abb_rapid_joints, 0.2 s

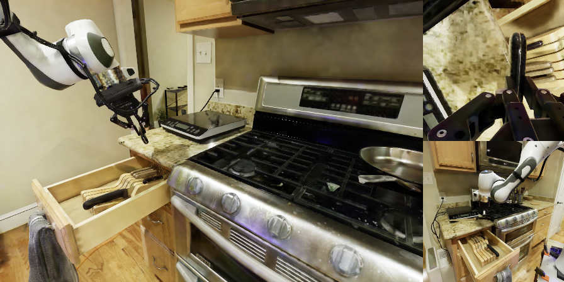R joints 2 3 10 -130 -31 145 -9, 581 77 102, 30 -23 -93, -63 68 -37, 18. Camera 33 -414 320, 87 35 -34, 38 -93 2
MoveAbsJ [1.8,3.4,9.6,-129.9,-30.6,145.2,-9.5], vmax, fine, tool0;
g_MoveTo 17.6;

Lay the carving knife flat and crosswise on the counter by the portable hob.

MoveAbsJ [-0.1,8.2,7.7,-126.8,-38.3,154.8,-17.5], vmax, fine, tool0;
g_MoveTo 0.4;
